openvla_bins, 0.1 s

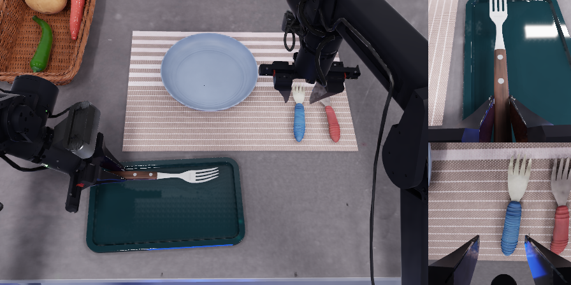R 158 -82 767, -6 50 86, 100 3 5, 46. L -161 54 700, 68 36 64, 2 86 -50, 15. Camera 699, 3 -47 -88

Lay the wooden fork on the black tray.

129 128 130 126 131 132 134 127 129 129 128 126 125 0
